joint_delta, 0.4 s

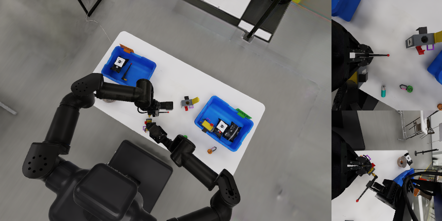R joints 116 -135 -80 -119 -57 27 -4, 315 63 92, 16 69 -70, 98 -22 0, 0. L joints -78 26 -95 -87 90 69 14, 416 68 49, 6 -12 -99, -84 -54 1, 13. Camera 292 -82 1152, 15 9 -98, 52 -85 0

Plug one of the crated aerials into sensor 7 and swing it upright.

R501501503502500504500500 L503505504479517501529487
